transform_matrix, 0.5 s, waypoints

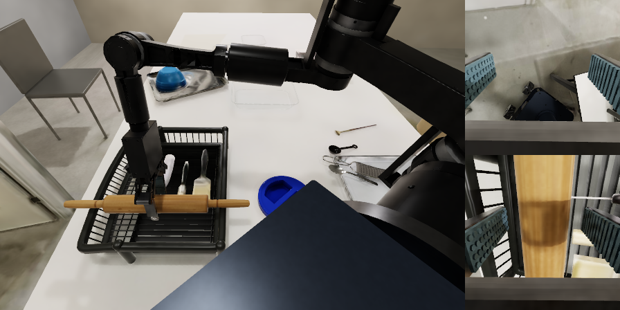R 449 -80 115, -20 16 -97, 75 -61 -26, 71. L 357 495 339, 33 2 -94, 61 -77 20, 84. Base. Head -39 46. Camera 95 -37 606, 54 -44 -72, -63 -78 0
right matrix: 0.630 0.751 -0.201 0.449 0.777 -0.609 0.160 -0.080 -0.002 -0.257 -0.966 0.115; gripper: 0.071
left matrix: 0.723 0.609 0.327 0.357 0.639 -0.769 0.019 0.495 0.263 0.196 -0.945 0.339; gripper: 0.084
base: 0.000 0.000 0.000
head: -0.680 0.803

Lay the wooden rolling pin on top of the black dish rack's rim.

right matrix: 0.626 0.752 -0.204 0.455 0.780 -0.605 0.161 -0.091 -0.003 -0.260 -0.966 0.171; gripper: 0.084
left matrix: 0.722 0.609 0.328 0.357 0.639 -0.769 0.019 0.496 0.263 0.196 -0.945 0.339
head: -0.677 0.803
